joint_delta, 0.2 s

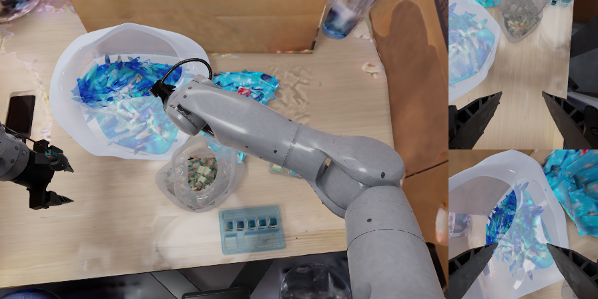R joints -30 -73 13 -77 142 -14 -53, 553 64 134, 52 30 -80, -52 -64 -57, 82. L joints -49 -45 88 -105 -59 3 -38, 349 293 163, 2 -23 -97, -100 -9 1, 70. Camera 94 -31 848, 41 -4 -91, -10 -99 0

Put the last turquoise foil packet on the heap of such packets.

R510521501481512518475501 L500500500500500500500501
